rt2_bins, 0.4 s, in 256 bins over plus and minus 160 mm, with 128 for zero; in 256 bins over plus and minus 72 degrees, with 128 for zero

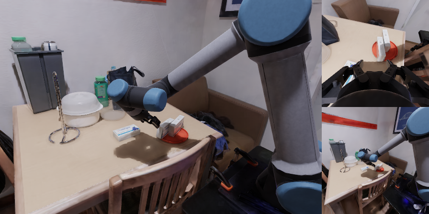R 521 172 101, 17 -65 -74, -97 -26 1, 75. Camera -61 643 526, 67 -61 -41, -65 -76 6

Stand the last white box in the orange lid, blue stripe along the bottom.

0 180 193 119 125 127 110 0
